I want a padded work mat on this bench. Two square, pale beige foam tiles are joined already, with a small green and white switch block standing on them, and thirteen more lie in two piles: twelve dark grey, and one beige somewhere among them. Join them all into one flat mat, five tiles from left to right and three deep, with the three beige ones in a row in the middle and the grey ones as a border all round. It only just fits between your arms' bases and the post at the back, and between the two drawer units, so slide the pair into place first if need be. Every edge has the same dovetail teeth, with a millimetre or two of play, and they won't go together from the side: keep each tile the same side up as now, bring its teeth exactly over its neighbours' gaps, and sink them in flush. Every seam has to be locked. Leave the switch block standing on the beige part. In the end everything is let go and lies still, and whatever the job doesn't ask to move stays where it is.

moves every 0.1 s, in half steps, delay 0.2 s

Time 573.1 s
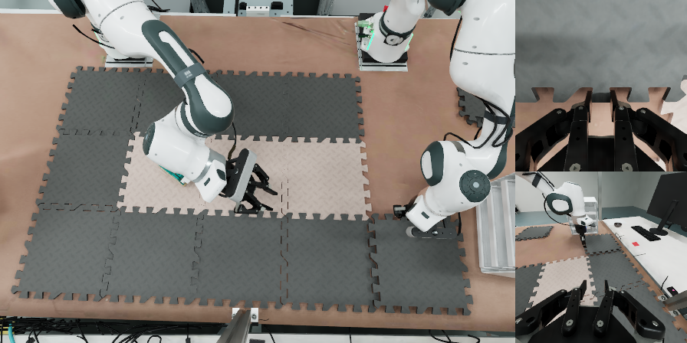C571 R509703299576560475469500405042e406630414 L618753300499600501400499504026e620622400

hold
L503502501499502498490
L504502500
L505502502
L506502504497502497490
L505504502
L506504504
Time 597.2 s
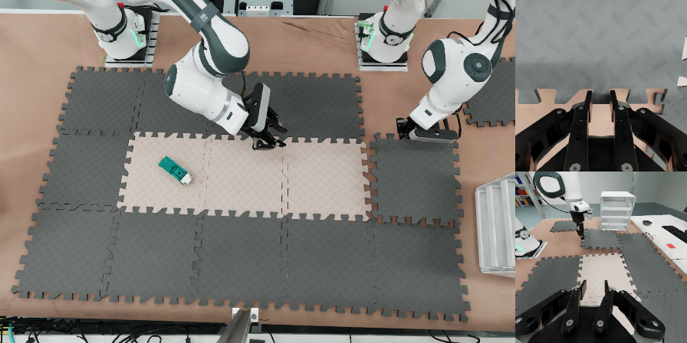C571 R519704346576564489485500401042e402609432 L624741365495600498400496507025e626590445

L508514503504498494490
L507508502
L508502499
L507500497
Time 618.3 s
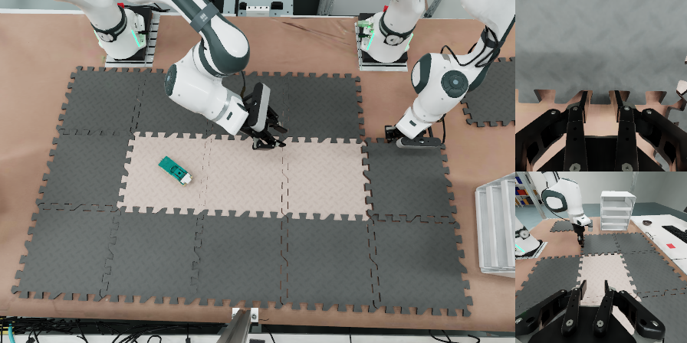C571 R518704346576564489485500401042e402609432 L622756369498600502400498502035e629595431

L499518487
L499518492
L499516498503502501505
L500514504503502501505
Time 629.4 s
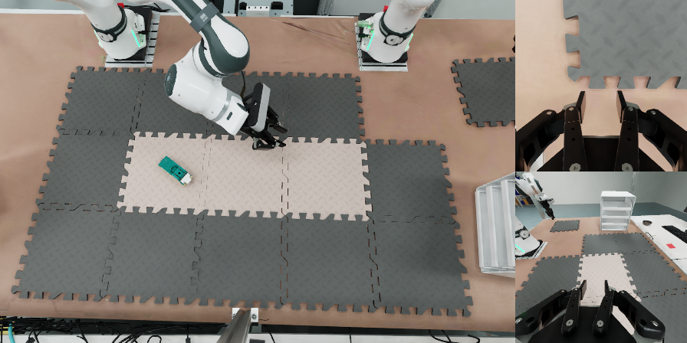C571 R518704346576564489485500401042e402609432 L754749460501599486400500497042e670601456

hold
L499496498
L497494497
L495494498
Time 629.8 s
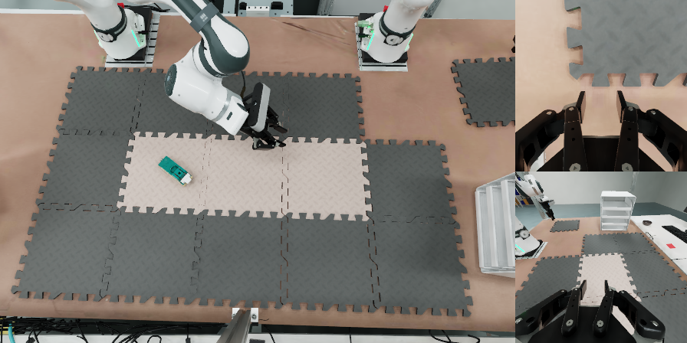C571 R518704346576564489485500401042e402609432 L755751461500599488400499497042e673603455

L496494500
L496494500
L496494500
L495494498
L495494498
L495494498
R521500520501494502500e508504503 L495494498
R573504575502478506500e532512515 L495496498
R631510646501460513500e560522532 L496498500
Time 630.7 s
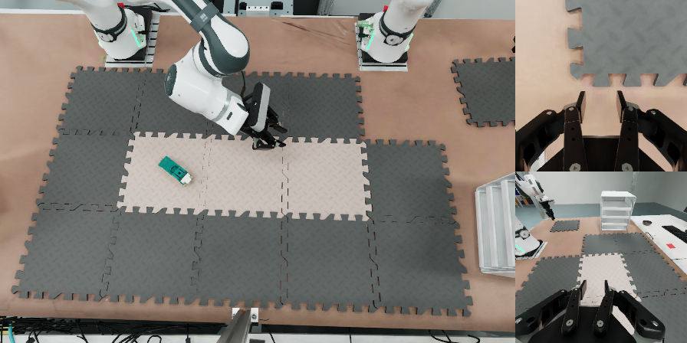C571 R519704346576564489486500401042e403609432 L755751461500599488400499497042e673603455

R673518705499446520500e587534552 L494500500
R641520659497460519500e577532543 L496500500
R625528653493464520500e577538547
R584530604492472518500e559534535
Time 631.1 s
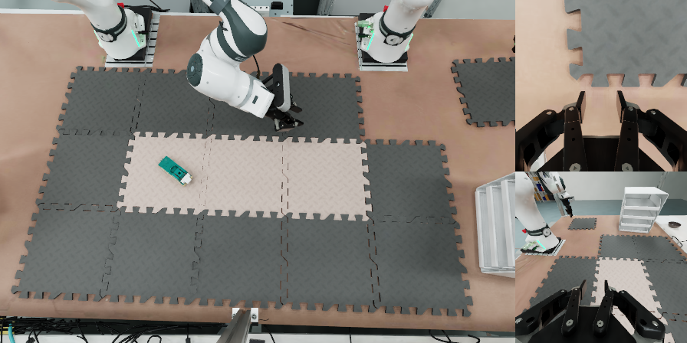C571 R534704368574568505505503400042e407610436 L755750461500599487400499497042e672602455

R547526554494480513500e540526519
R523518515497490508500
R506512489497496503500
R500508483
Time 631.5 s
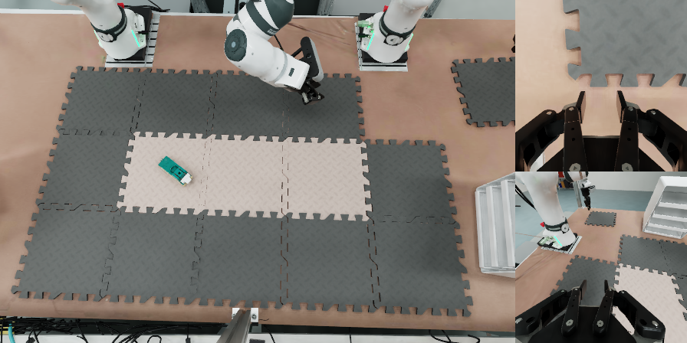C571 R548707387567573514519502402042e415613442 L754750461500599487400499497042e672602455

R501506487
R503506492
R504506494
R505506496
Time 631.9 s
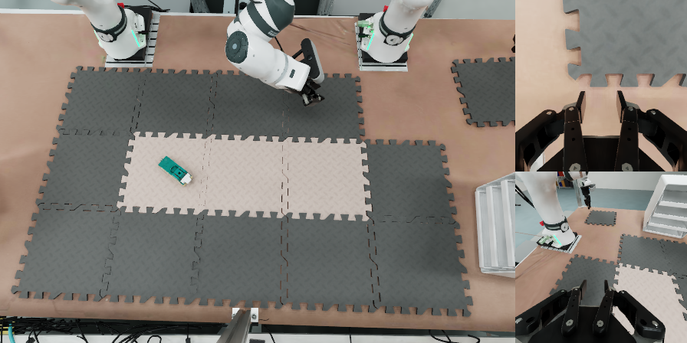C571 R548707386567573514519502402042e416614441 L754750461500599487400499497042e672602455

R506506500
R505504502
hold
hold
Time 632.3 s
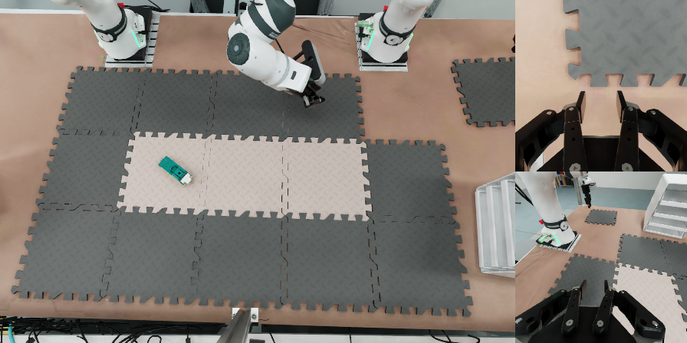C571 R548708385566574514520501402042e417615441 L754750461500599487400499497042e672602455

R497496499
R497496497
R497498497
hold
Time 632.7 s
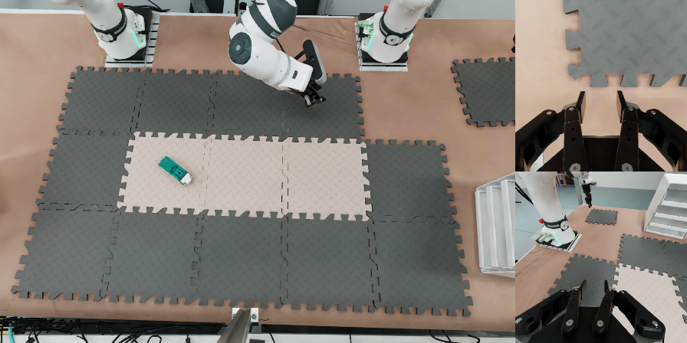C571 R549708386566574514520500402042e417615441 L754750460500599487400499497042e672602455

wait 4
L503510490
L503516480
L503518481
L503526486
L503534497
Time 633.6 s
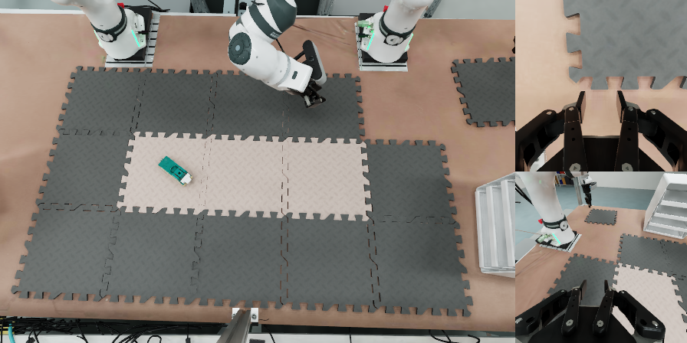C571 R549708385566574514520500402042e417615441 L755750459500599487400500498042e672602455

L501534504
L502536506
L504534505
L506530504
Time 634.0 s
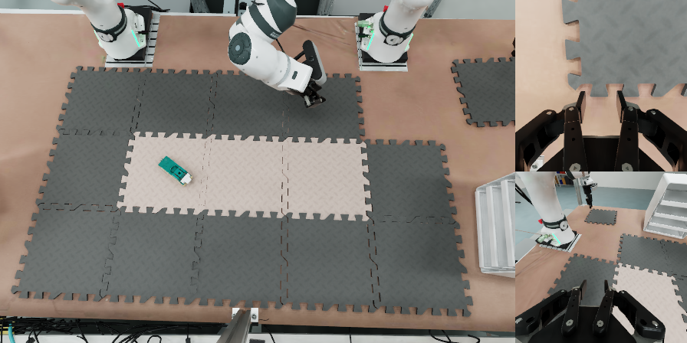C571 R549708385566574514520501402042e417615441 L754752457500599487400500497042e673603454

L506528504
L509526505
L509524505
L509524505
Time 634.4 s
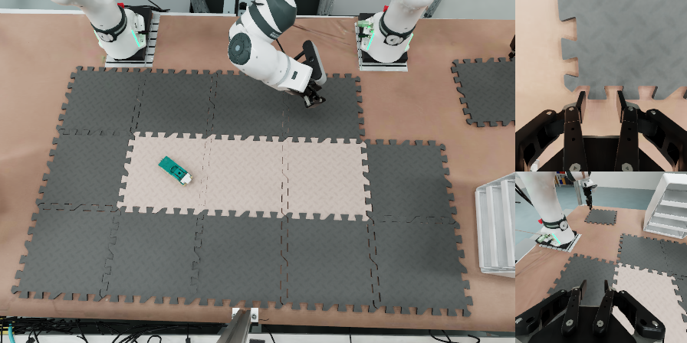C571 R549708385566574514520501402042e417615441 L754755457500599487400500496042e674604454

L510522504
L510522504
L510522504
L510520504
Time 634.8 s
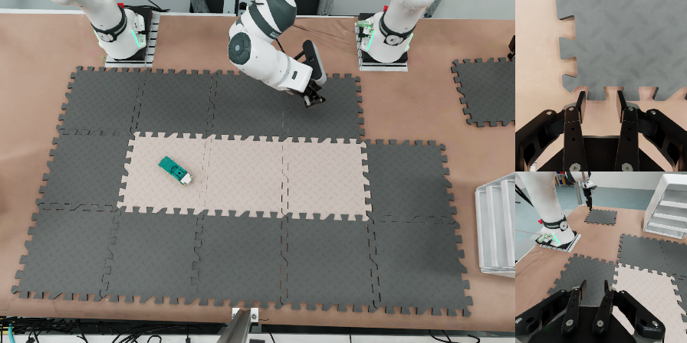C571 R549708385566574514520500402042e417615441 L754756457500599487400500496042e675604454

L510518504
L512516504
L512516504
L510514504
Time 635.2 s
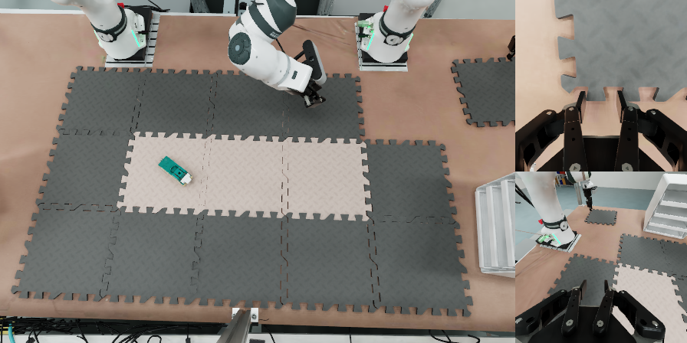C571 R549708385566574514520501402042e417615441 L754757457500599487400500496042e675605454

L508512503
L504508500
hold
hold
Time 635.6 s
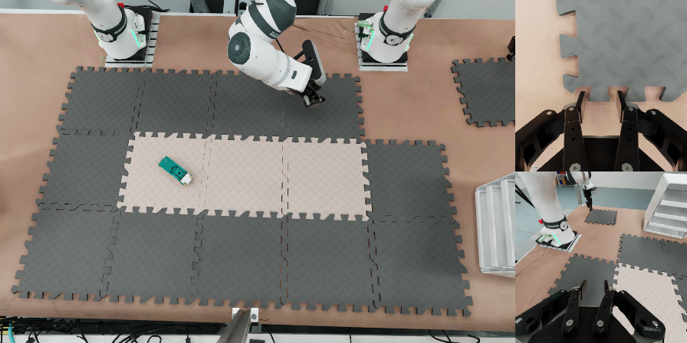C571 R548708385566574514520501402042e417615441 L755759458500599487400499497042e677606453

L497494499499500498460
L497494499499500498460
L496494500500500500460
L496494500500500500474
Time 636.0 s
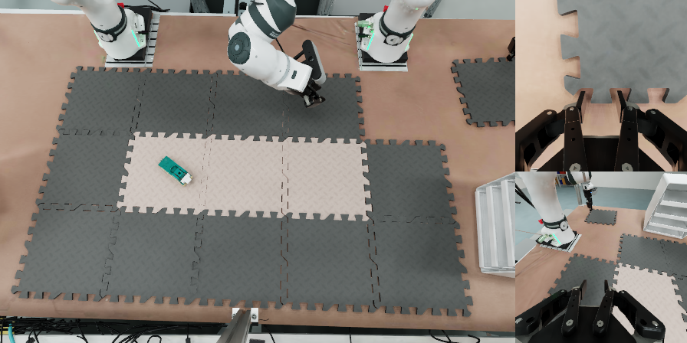C571 R548708385566574514520501402042e417615441 L755759458500599488400500497034e678607453

L496494500500500500474
L496494500500500500475
L496494500
L496494500
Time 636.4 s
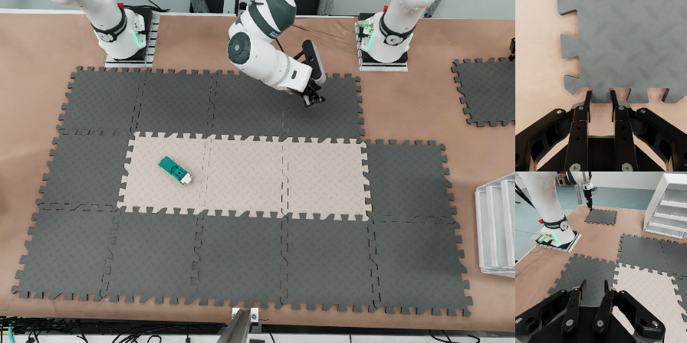C571 R548708385566574514520501402042e417615441 L756759458500599487400500497026e678607453

L496494500
L496494500
L496496500
L494496500
L494498500
L496498500
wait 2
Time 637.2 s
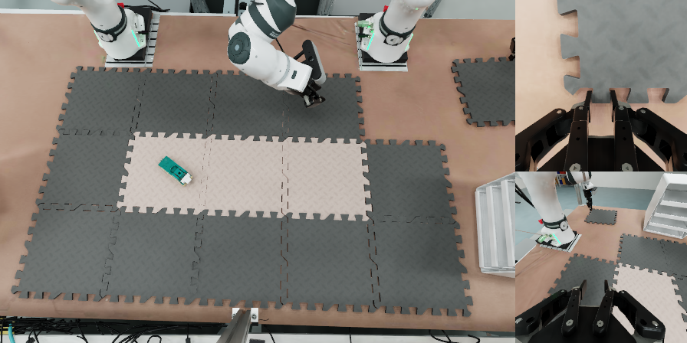C571 R548708385566574514520501402042e417615441 L755759458500599487400500497025e677606453

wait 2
L500480500
L500458500
L488442485500510500490
L473432470501520502490
L453442447499530503490
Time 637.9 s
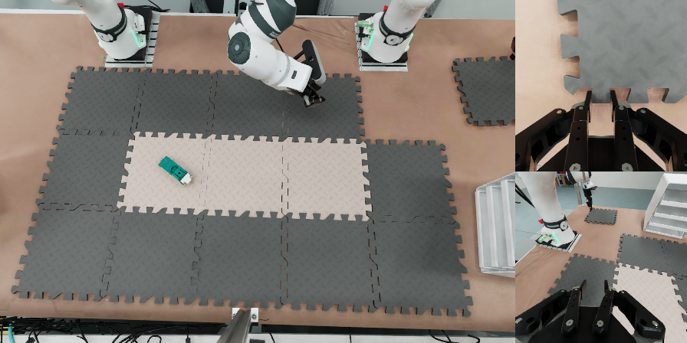C571 R548708385566574514520501402042e417615441 L756756458501599488400501498025e675605454

L441456433500536504490
L436470426500538504490
L438482424500540504490
L444488423500540504490
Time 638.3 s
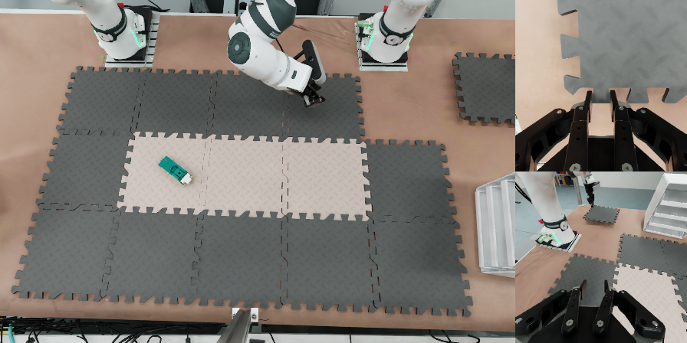C571 R548708385566574514520501402042e417615441 L751748450500599488401501512025e668600454

L448490422499538503490
L450490423499538503490
L452490422499536503490
L453490424501536502490
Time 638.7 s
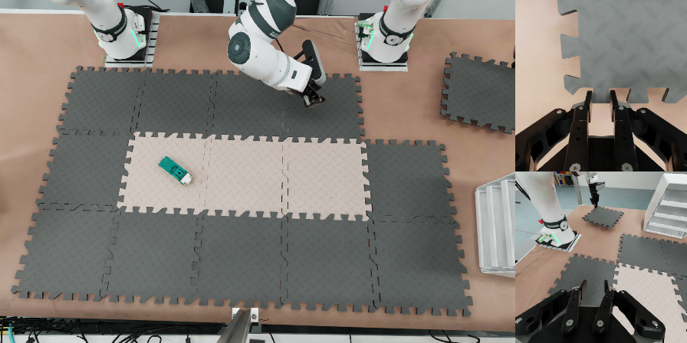C571 R548708385566574514520501402042e417615441 L743747438497599488405501531025e663597452

L453492424501534502490
L451492425501532502490
L449492426501532502490
L446490429500532500490
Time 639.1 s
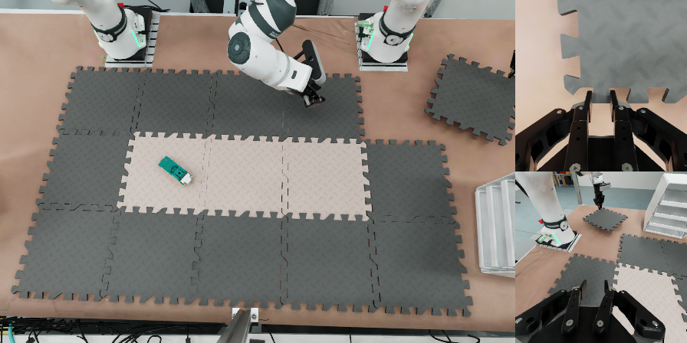C571 R548708385566574514520501402042e417615441 L736746425494599489411500546025e660596451

L445490431500532500490
L442490435500530500490
L441488437500530500490
L439488438500528500490
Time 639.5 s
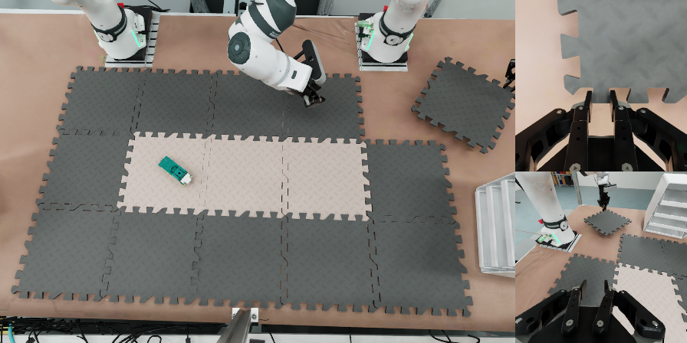C571 R548708385566574514520501402042e417615441 L728746414492599490419500559025e656595449

L439488438500528500490
L438488441500526500490
L436488441499526498490
L435488444499524498490
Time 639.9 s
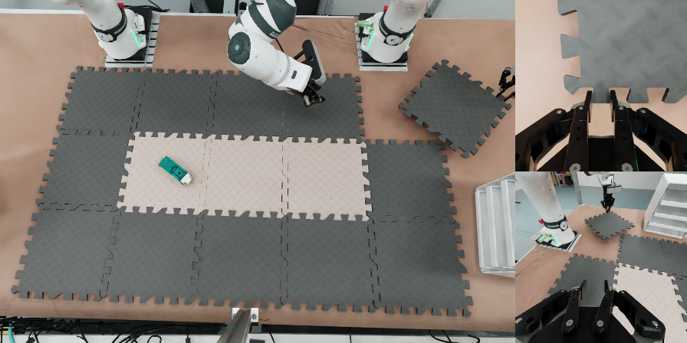C571 R548708385566574514520501402042e417615441 L718745404490599491428499570025e653594448

L433486445499522498490
L433486445501518497490
L432486447501516497490
L430484448501510497490
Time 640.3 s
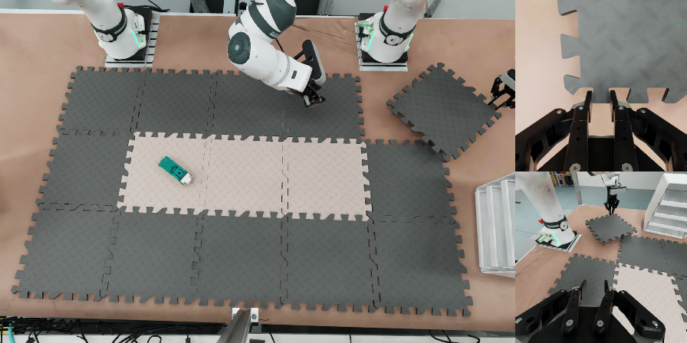C571 R548708385566574514520501402042e417615441 L707743394489599492438500578025e649593447

L429484451499508498490
L425484457499510498490
L423482462499512498490
L426482471501524497490
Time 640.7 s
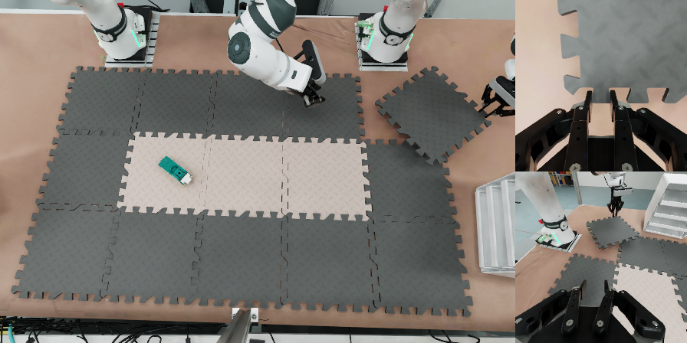C571 R548708385566574514520501402042e417615441 L696742386488599493444500583025e644591447

L429482479499534498490
L442484491499544498490
L452486499500550500490
L462486508502552499490
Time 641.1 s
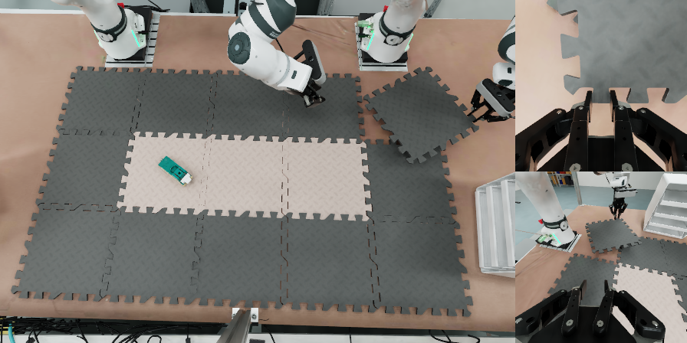C571 R548708385566574514520501402042e417615441 L684740382488599494455500589025e640590448

L466486511502552499490
L462486507502552499490
L457486504501554497490
L446486489501546491490
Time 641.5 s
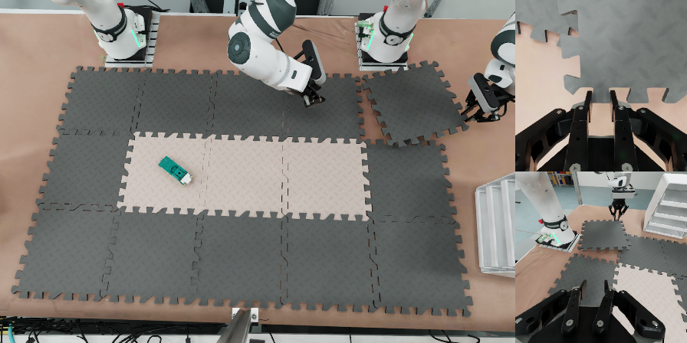C571 R548708385566574514520501402042e417615441 L679740382488599497479501598025e637589450

L442488478499536487490
L450488472497526488490
L460494471497514488490
L473500474497506488490
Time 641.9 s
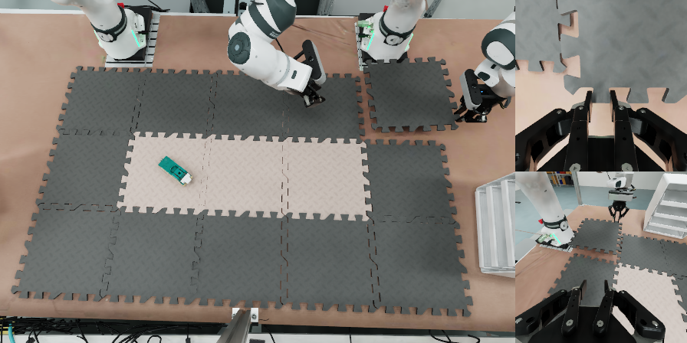C571 R548708385566574514520501402042e417615441 L671739381491600500501500600025e634589451

L482506475496500489490
L484506476496498491490
L487506479497498493490
L493510483
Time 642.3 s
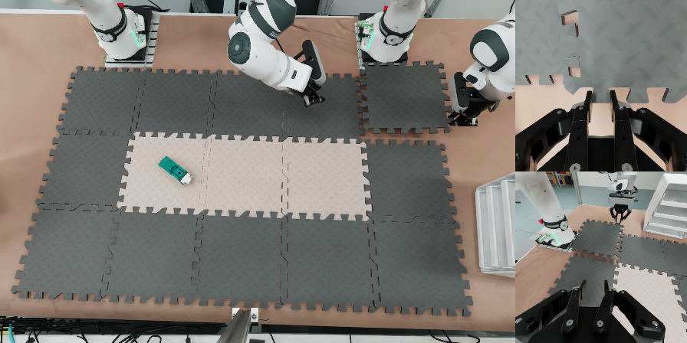C571 R548708385566574514520501402042e417615441 L666739378497600498507502600025e632588452

L499516486
L502520488
L502526488
L503524486
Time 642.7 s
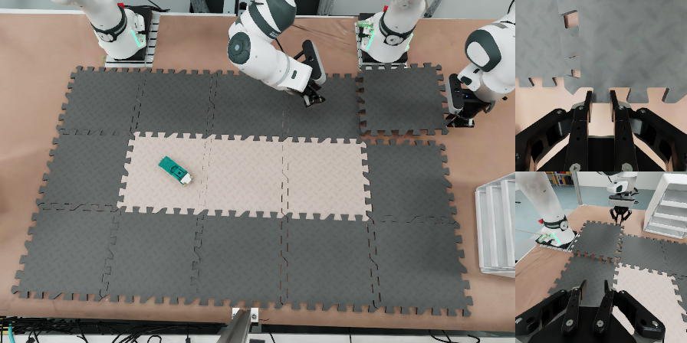C571 R548708385566574514520501402042e417615441 L665740377499600497507503600025e632588451

L503520486
L502516484
L504514483
L504512483
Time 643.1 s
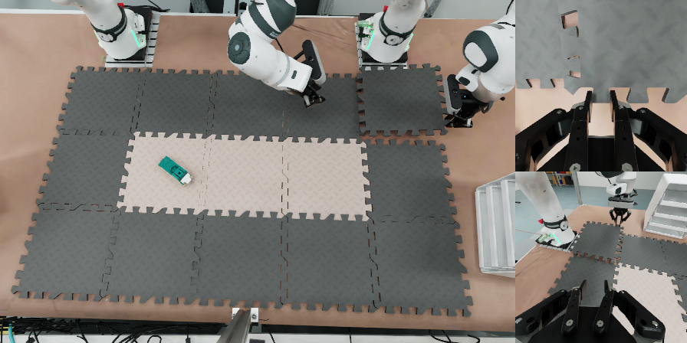C571 R548708385566574514520501402042e417615441 L664741378500600497507503600025e632589450

L504512483
L504512483
L503510486
L504506488
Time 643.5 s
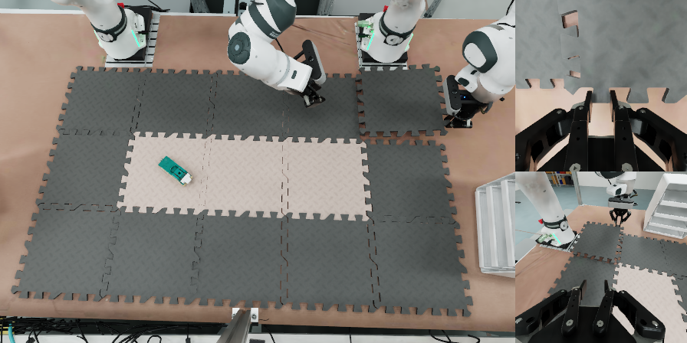C571 R548708385566574514520501402042e417615441 L664742377500600497506503600025e633589450

L502502493
hold
L501496502
L500496504
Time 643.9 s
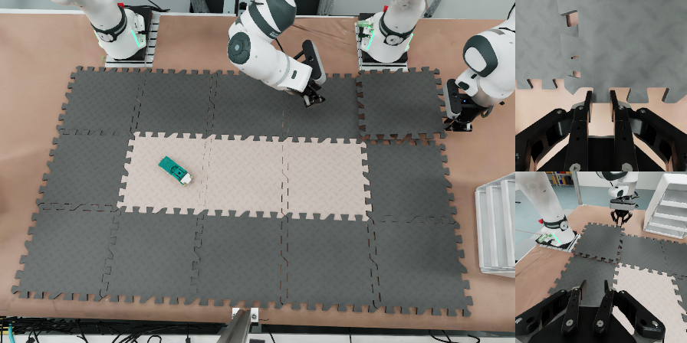C571 R548708385566574514520501402042e417615441 L665743375499600497506503600025e634590447

L500496504
L500496504
L500496504
L500496504
L500496504
L500496504
L502496506
L505496507
L505500507
L503502507
L503506507
L502510506
L504514505
L505516502
L506518500
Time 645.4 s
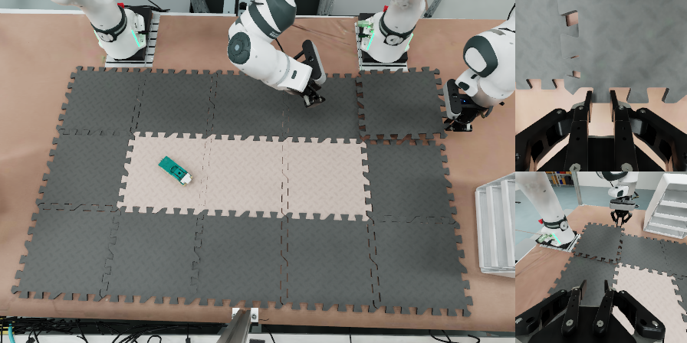C571 R548708385566574514520501402042e417615441 L665744376499600498506502600025e635590447

L506520500498498501490
L507522497
L507524497
L507526497498496501490
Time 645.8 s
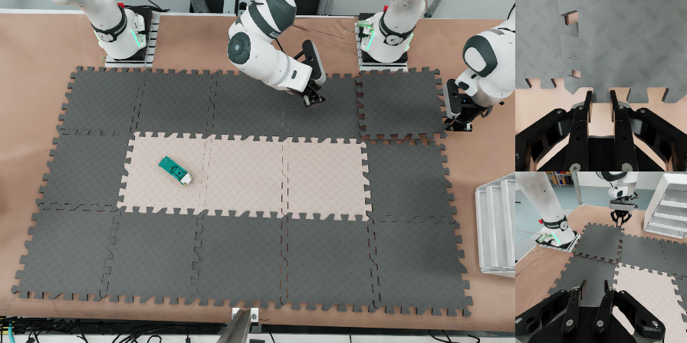C571 R548708385566574514520501402042e417615441 L665744376500600497506503600025e635590447

L509526496
L509528494
L509528494
L510526494
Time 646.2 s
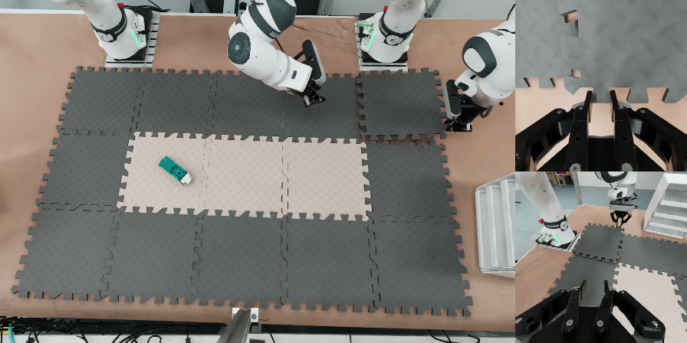C571 R548708385566574514520501402042e417615441 L666745376500600497505503600025e636590446

L510526494498496501490
L512526491
L512526491
L512526491
